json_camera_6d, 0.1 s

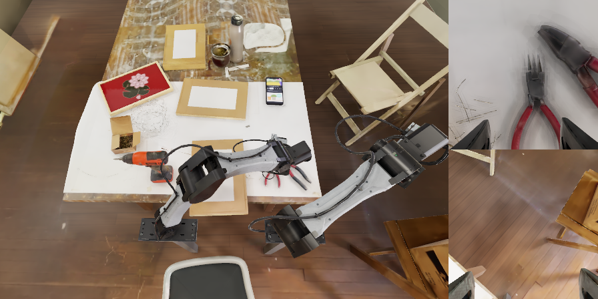R 466 39 681, 54 6 84, 65 61 -46, 76. L 184 58 934, 7 8 99, 99 14 -8, 51. Camera 933, -2 -46 -89
{"right": {"position": [0.466, 0.039, 0.681], "rotation": [0.539, -0.790, -0.292, 0.647, 0.610, -0.457], "gripper": 0.076}, "left": {"position": [0.184, 0.058, 0.934], "rotation": [0.150, -0.986, 0.068, 0.986, 0.144, -0.084], "gripper": 0.051}}

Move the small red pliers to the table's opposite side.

{"right": {"position": [0.465, 0.041, 0.676], "rotation": [0.543, -0.779, -0.312, 0.624, 0.623, -0.471], "gripper": 0.075}, "left": {"position": [0.191, 0.069, 0.951], "rotation": [0.116, -0.992, 0.044, 0.992, 0.113, -0.063], "gripper": 0.050}}
